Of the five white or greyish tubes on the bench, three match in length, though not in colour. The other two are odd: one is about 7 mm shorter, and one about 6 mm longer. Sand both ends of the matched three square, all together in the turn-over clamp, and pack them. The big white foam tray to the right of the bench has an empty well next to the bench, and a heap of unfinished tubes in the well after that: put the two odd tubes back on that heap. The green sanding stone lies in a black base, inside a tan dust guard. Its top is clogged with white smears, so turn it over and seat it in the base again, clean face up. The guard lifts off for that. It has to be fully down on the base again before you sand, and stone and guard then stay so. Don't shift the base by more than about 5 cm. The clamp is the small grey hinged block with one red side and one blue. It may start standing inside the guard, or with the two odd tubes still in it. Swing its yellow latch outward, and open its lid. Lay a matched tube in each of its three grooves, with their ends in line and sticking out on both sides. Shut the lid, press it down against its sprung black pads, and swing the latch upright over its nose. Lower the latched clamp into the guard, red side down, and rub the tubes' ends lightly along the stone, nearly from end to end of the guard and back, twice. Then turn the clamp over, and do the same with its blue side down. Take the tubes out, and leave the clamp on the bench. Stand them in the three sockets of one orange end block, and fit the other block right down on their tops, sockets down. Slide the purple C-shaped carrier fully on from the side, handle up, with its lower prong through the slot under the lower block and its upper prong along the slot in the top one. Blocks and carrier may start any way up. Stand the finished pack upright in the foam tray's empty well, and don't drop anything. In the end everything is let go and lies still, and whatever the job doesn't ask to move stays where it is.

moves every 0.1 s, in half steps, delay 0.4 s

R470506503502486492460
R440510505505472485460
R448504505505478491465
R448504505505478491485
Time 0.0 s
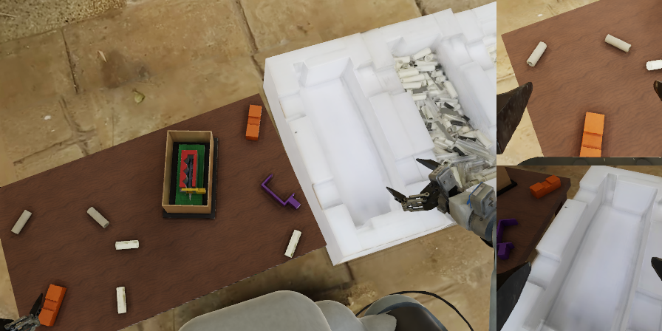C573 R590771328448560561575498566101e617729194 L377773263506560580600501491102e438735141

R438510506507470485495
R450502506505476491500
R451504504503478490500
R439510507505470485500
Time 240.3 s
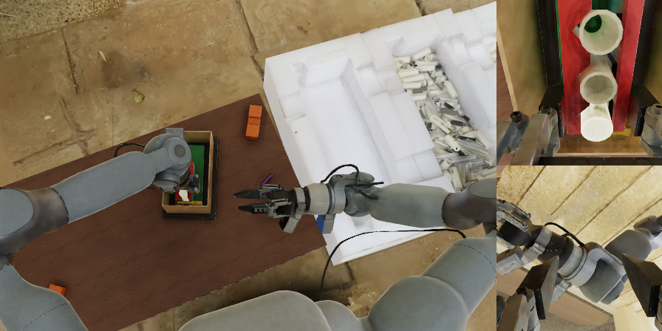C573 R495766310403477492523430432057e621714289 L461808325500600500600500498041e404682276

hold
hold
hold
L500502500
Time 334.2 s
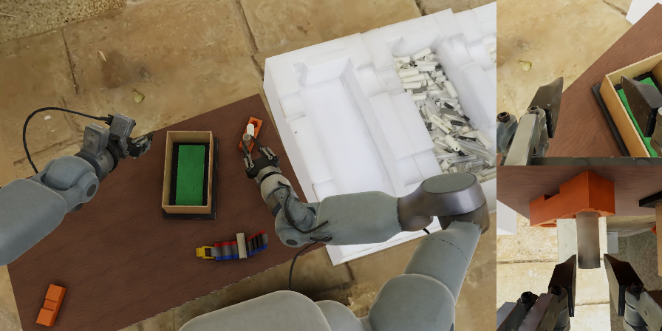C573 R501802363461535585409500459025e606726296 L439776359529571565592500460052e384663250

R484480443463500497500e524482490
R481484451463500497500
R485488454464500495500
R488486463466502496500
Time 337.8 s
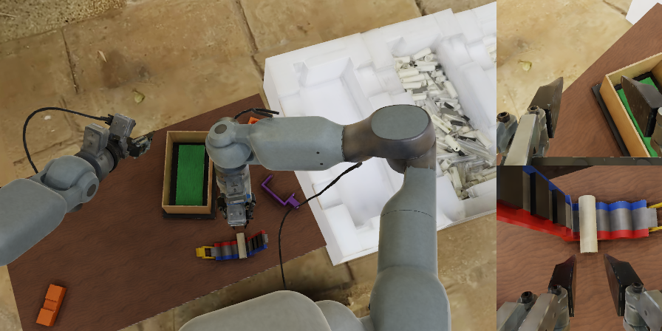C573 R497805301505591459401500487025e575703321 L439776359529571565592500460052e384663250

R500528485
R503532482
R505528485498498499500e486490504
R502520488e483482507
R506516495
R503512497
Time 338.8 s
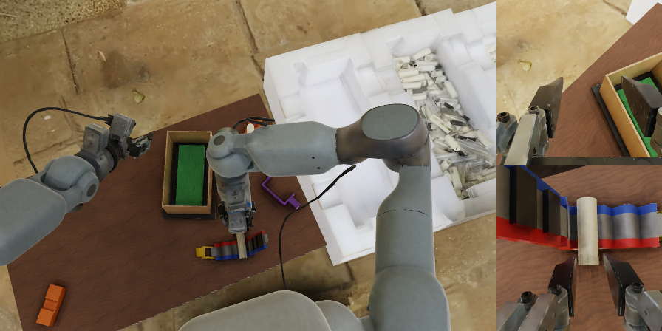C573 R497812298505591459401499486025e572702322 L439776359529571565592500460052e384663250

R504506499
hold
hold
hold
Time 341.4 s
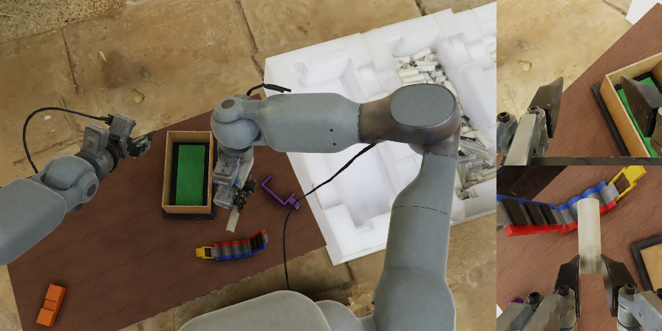C573 R495788310497593464406510532018e579684323 L439776359529571565592500460052e384663250

R499498537501540496490e516494496
R498500535501540496490e514496496
R502500536502540494490
R499500537501540496490
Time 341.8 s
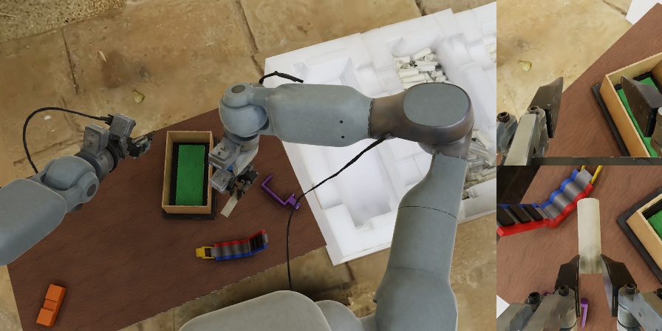C573 R495784318491594468421513560018e583681322 L439776359529571565592500460052e384663250

R498500535501538498490
R500502534501540496490
R498502533501540496490
R497502532501538496490
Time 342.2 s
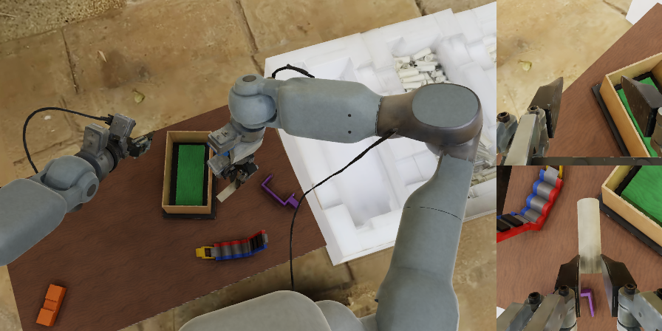C573 R494784324486595472440514578018e585681321 L439776359529571565592500460052e384663250

R498502533499540498490e489446503
R503502532499540498490
R510500543504538495490
R509502534499538498490
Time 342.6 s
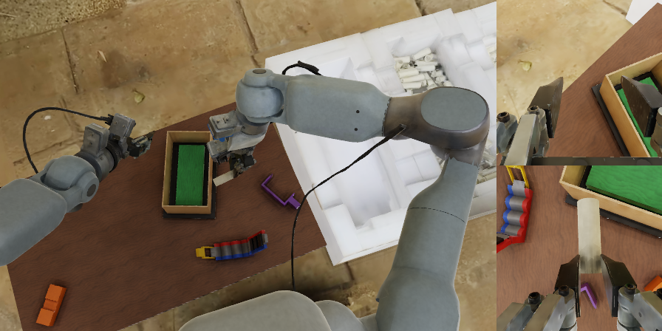C573 R493784332480596478468515594018e588680320 L439776359529571565592500460052e384663250

R507504531498536499490
R508504530498538501490
R507502527494538505490e506480493
R507500525494538505490
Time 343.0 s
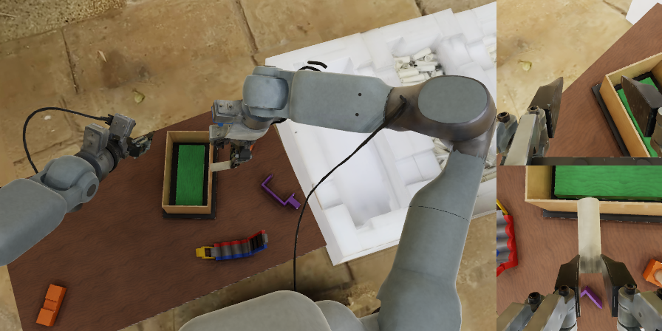C573 R492784337475595482493517598018e586671320 L439776359529571565592500460052e384663250

R508502528494538505490
R504502522494538507490e517498493
R505504518493538504490e512494495
R506502523494536505490
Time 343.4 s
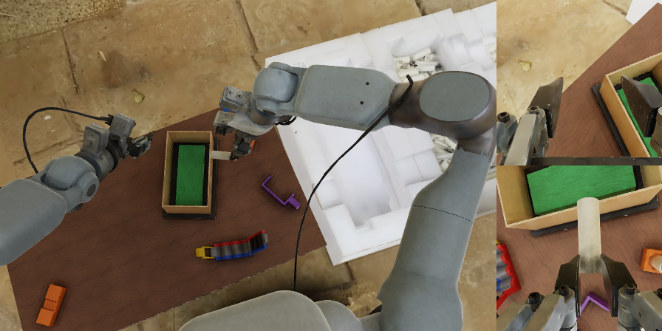C573 R492784344467594488524520595018e587666319 L439776359529571565592500460052e384663250

R503500526496536505490
R502502521494538507490e508492494
R499502516492538506490e501486496
R506502523494536505490
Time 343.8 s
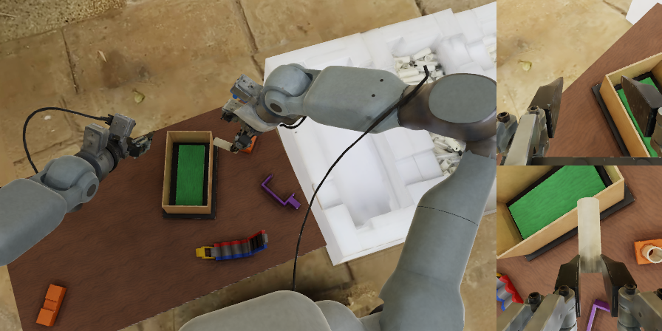C573 R493784349462592493546525585018e590666318 L439776359529571565592500460052e384663250

R502500521494536507490
R504500520491538510490
R504502516488536511490e512502495
R504504514488534511490e514504494
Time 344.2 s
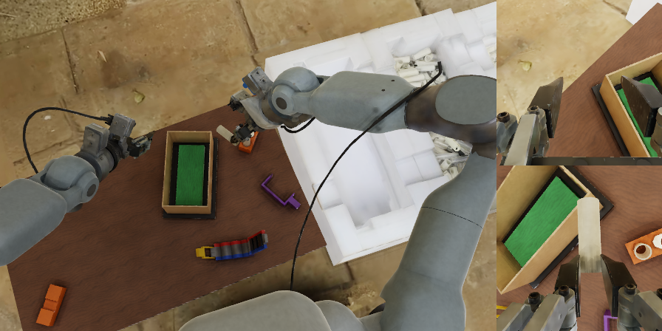C573 R492784355457590502568532566018e593666317 L439776359529571565592500460052e384663250

R508504515488534511490
R504500514487534515490
R507504512485534514490
R505502512485534514490
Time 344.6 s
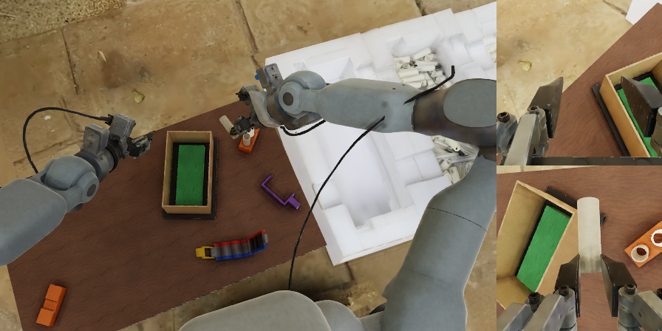C573 R493784358452587507579540545018e595667316 L439776359529571565592500460052e384663250

R505502512487534515490e539546482
R505504512487534515490e544554480
R503504509485534516490
R501500511485532516490
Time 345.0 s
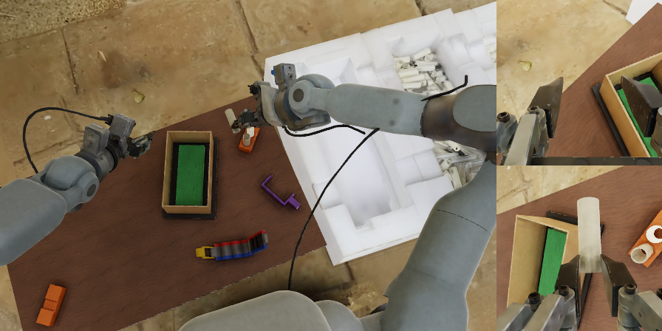C573 R494783363445582513583553517018e601672314 L439776359529571565592500460052e384663250

R504500514487534515490e534550477
R507502512487534515490e546588464
R504504507484534518490
R502500509484534518490
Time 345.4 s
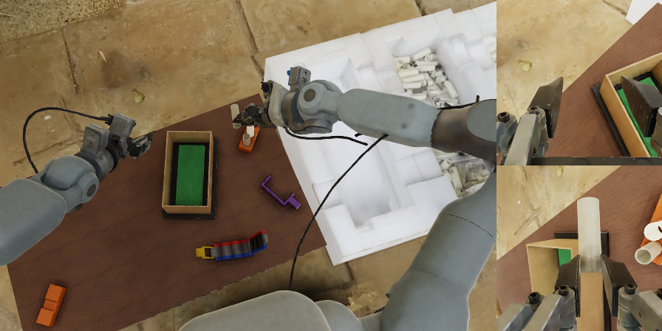C573 R494783366440578519578562491018e608681310 L439776359529571565592500460052e384663250

R503500509484532518490
R504498507481530521490
R508500509481530521490e510612438
R510500509479530521490
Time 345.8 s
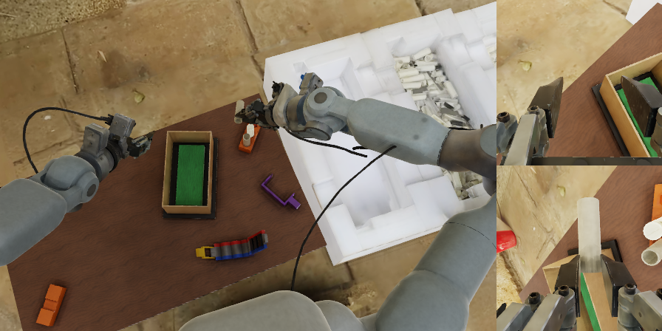C573 R495784369438573527566568467018e614697303 L439776359529571565592500460052e384663250

R507500506479528523490
R508500509480528523490e484600435
R510504507479530523490e476598432
R512502508479530523490
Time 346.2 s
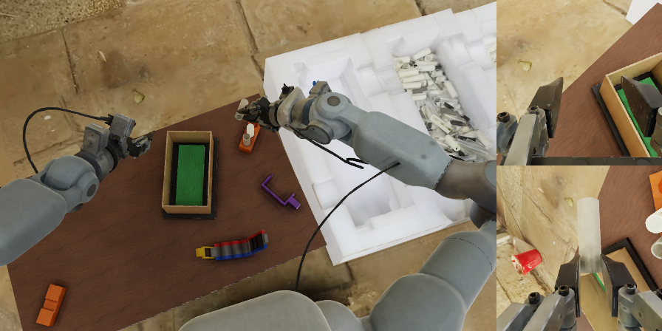C573 R496783371434568531547570446018e616717292 L439776359529571565592500460052e384663250

R512498510479528523490
R512500508479528523490e458576439
R510502507479528523490e451574439
R512502508479528523490
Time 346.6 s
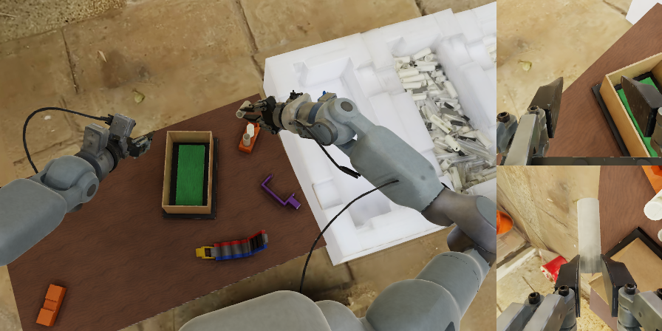C573 R497783373430563535526567431018e613734281 L439776359529571565592500460052e384663250

R512500510481528521490
R512504508481526521490e445554448
R508506502479526523490e436554448
R511512503478526525490
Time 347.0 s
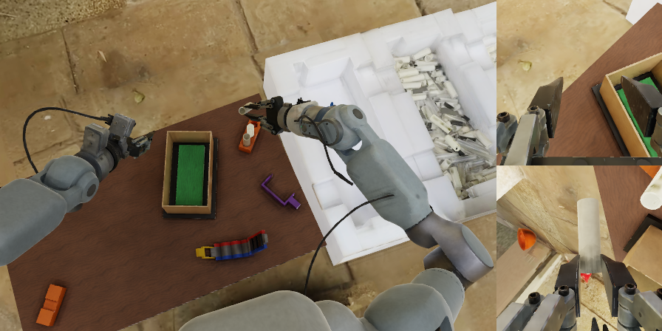C573 R499783375428556540498556417018e604749269 L439776359529571565592500460052e384663250

R513518504479522521490
R511516503486516512490e445530469
R508512502491510510490e445526473
R506510500491508510490
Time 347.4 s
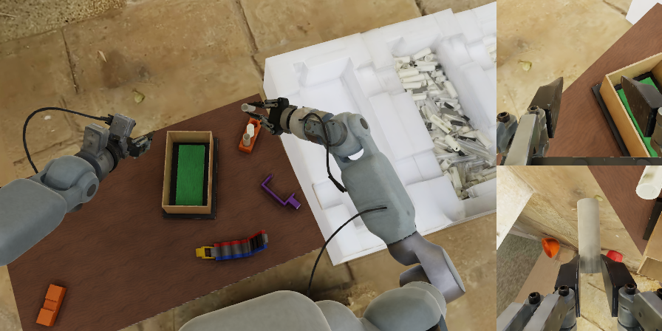C573 R501783376427551545477544413018e594757261 L439776359529571565592500460052e384663250

R508514500491508510490
R506516500491508510490e450518479
R506518500491510508490e436520477
R504510499493508508490
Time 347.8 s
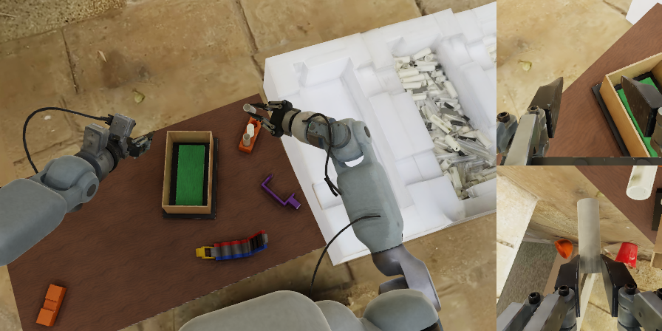C573 R502786377427548548464532412018e583763255 L439776359529571565592500460052e384663250

R506506500497504503490
R506504500e487504496
Re487504496
hold
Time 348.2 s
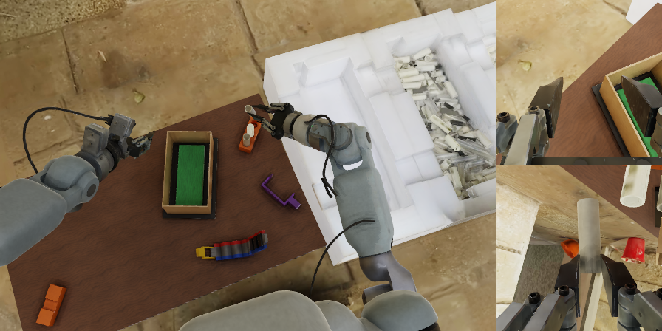C573 R503788377426547549458525413018e576766252 L439776359529571565592500460052e384663250

hold
R504512499491506508490
R508520500485512514490
R510528501485514516490e449510481
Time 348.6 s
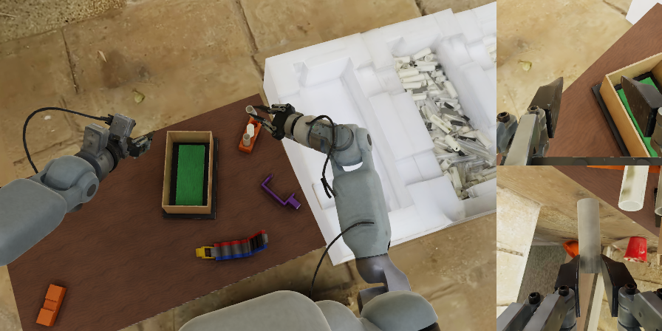C573 R503789377427547549457524413018e573766251 L439776359529571565592500460052e384663250

R508518500491508510490e454508486
R504512499493506508490
R508510502494508507490
R504512501491508508490
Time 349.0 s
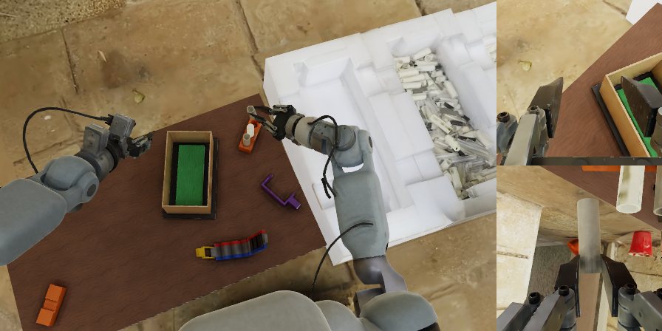C573 R505792377426545550450514414018e570767250 L439776359529571565592500460052e384663250

R504514499491508508490
R506516500491508508490e471502493
R504518499491508508490e469502493
R502510501494504507490
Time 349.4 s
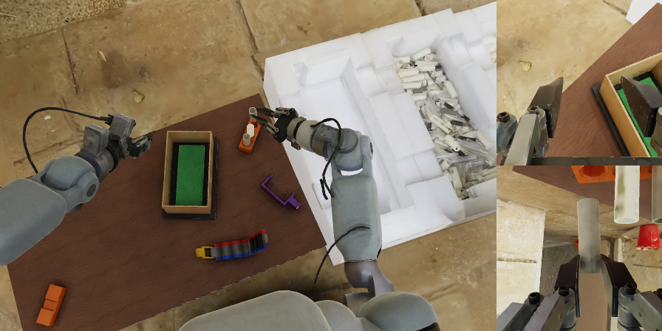C573 R505793377426543551446507416018e564768248 L439776359529571565592500460052e384663250

R503502503
hold
hold
hold
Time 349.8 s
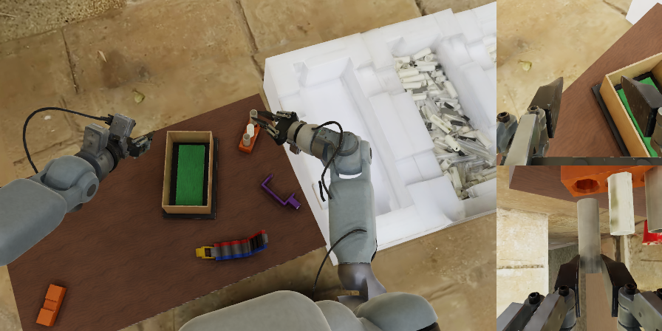C573 R506797377426542552442500418018e560768246 L439776359529571565592500460052e384663250

hold
R504502499
R504508499
R507512498
R507514498
R505512497
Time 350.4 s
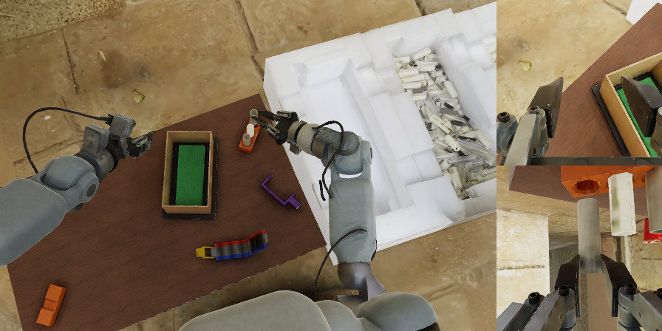C573 R506796377426542552442500418018e560768247 L439776359529571565592500460052e384663250

R503508497e504500493 Le500500500
R502508499e500500494
R502510499
R501512498
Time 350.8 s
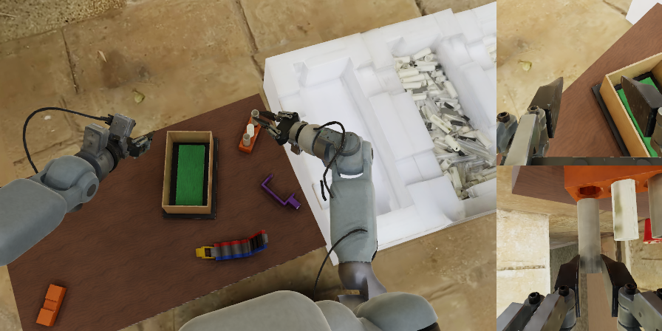C573 R506798377426542552442500418018e560768247 L439776359529571565592500460052e384663250

R498510499
R498510499
R498508499e502500492 Le500500500
R499512498
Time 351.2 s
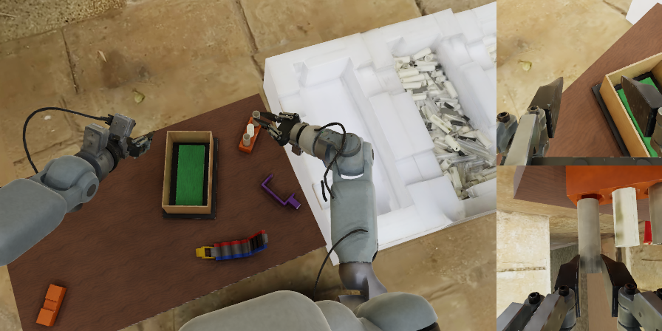C573 R507799377426542552442500418018e560768247 L439776359529571565592500460052e384663250

R499516498
R499516498
R501520496
R500500500500500500490
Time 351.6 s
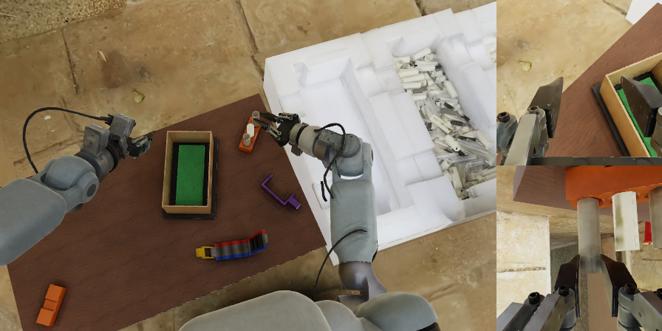C573 R507800377426541553442500418018e560768247 L439776359529571565592500460052e384663250

hold
hold
hold
hold
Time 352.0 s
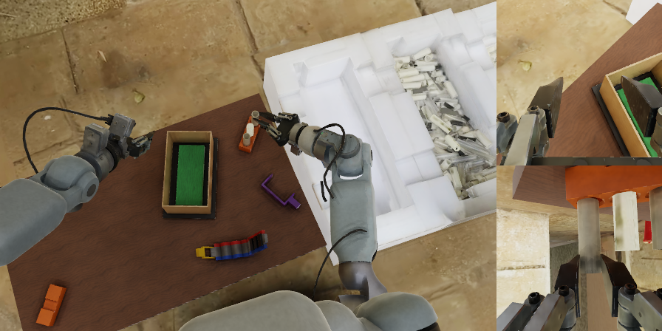C573 R507800377425540553442500418018e560768247 L439776359529571565592500460052e384663250

R501500496
R502498494
R500498494
R499502496e489500497
R499504498e488500498
R498506499
R498508499
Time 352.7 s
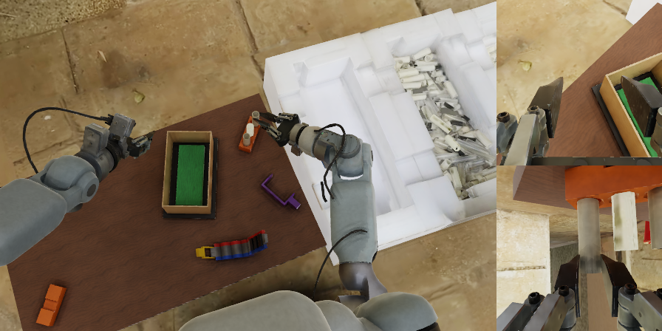C573 R507800377426541553442500418018e560768246 L439776359529571565592500460052e384663250

R499508498e511500499 Le500500500
R499512498
R499518496
R499518498
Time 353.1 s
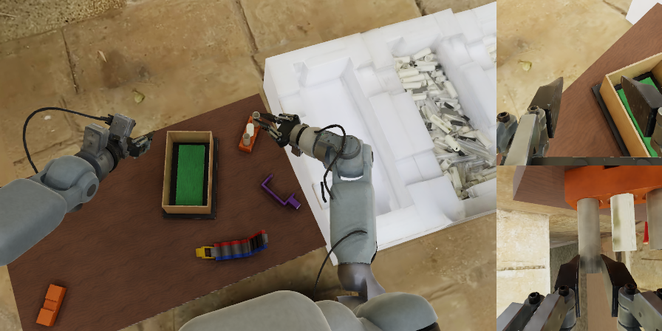C573 R507800377425541553442501418018e560768246 L439776359529571565592500460052e384663250

R500500500500500500490
hold
hold
hold
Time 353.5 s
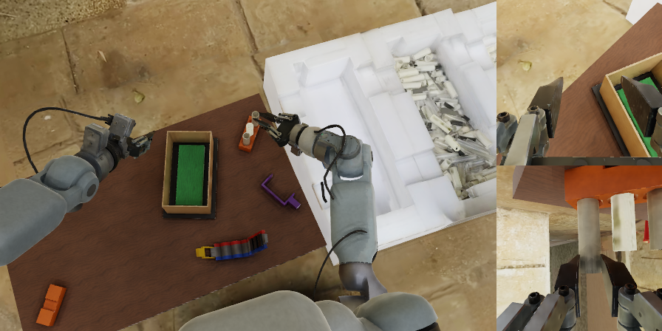C573 R507800377425540553442501418018e561768246 L439776359529571565592500460052e384663250

R501500498
R501498496
R501500496
R499502496
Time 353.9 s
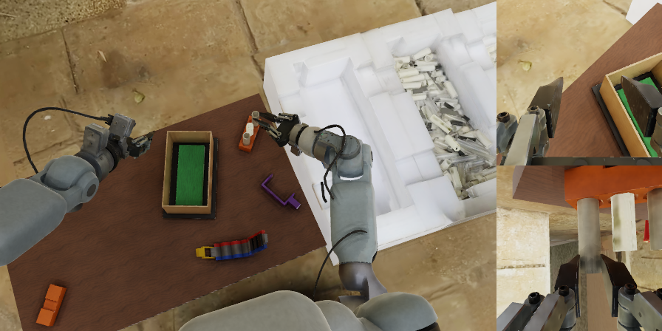C573 R507800377425540553442501418018e561768246 L439776359529571565592500460052e384663250

R499504498e489500497
R499506498e490500499
R499512498
R501516498
R501516498
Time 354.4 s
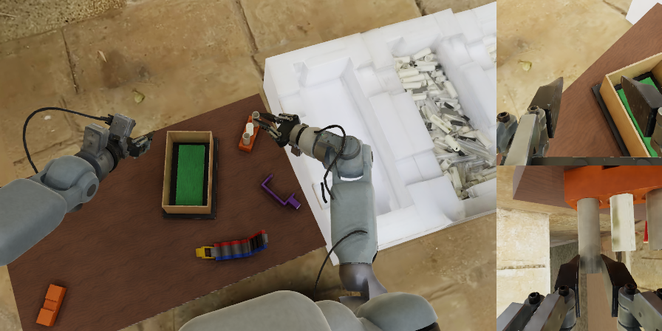C573 R507800377425540553442501418018e560768246 L439776359529571565592500460052e384663250

R500500500500500500490
hold
hold
hold
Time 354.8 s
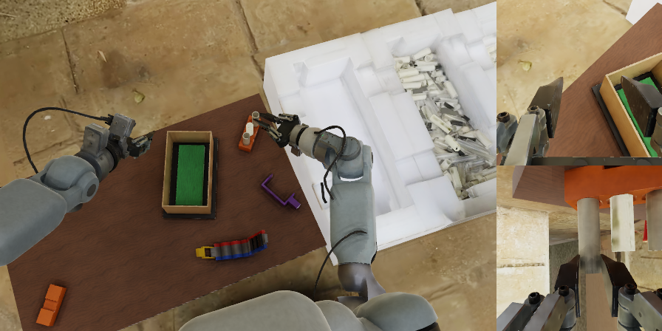C573 R507800377425539553443502418018e560768246 L439776359529571565592500460052e384663250

R500490500496502499490
R500490500e509500498 Le500500500
R496478499496502499490
R499484498
R498486501
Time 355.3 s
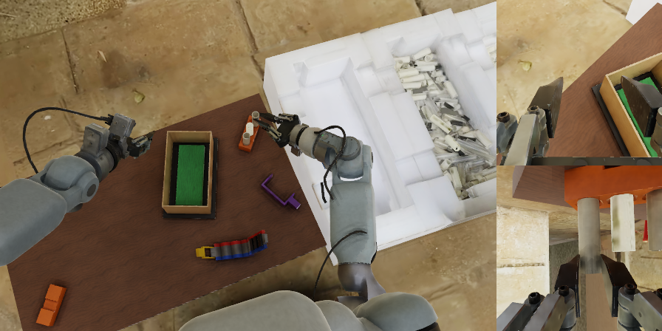C573 R507800377426540553442501419018e560768246 L439776359529571565592500460052e384663250

R498496499
hold
hold
hold
